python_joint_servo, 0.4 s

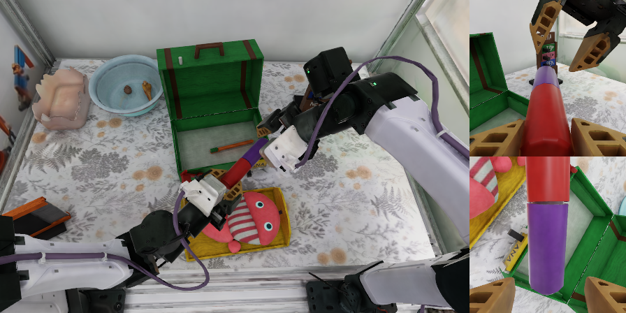R joints 21 87 80 -62 -27 -115, 293 -117 213, 14 54 -83, 59 62 51, 49. L joints -66 88 22 67 -22 2, 221 -27 189, 73 -68 0, -68 -73 0, 32. Camera -5 1 702, 48 -7 -88, -4 -100 6
right.servo_j([0.361, 1.514, 1.399, -1.074, -0.466, -2.012])
right.gripper.move(0.049)
left.servo_j([-1.157, 1.539, 0.385, 1.171, -0.392, 0.027])
left.gripper.move(0.032)

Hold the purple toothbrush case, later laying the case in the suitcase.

right.servo_j([0.405, 1.552, 1.357, -0.972, -0.418, -1.938])
right.gripper.move(0.050)
left.gripper.move(0.000)
